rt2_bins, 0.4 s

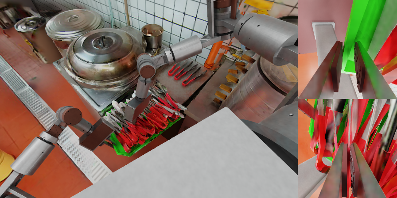R 370 -124 99, -12 34 -93, 46 -81 -35, 3. L 350 20 -3, -41 -38 -83, 18 -93 33, 12. Base. Head -30 56. Camera 53 -30 764, 50 -28 -82, -49 -87 0

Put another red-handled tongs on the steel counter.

0 127 126 145 128 127 132 255 128 128 128 128 128 128 255 128 128 128 128 128
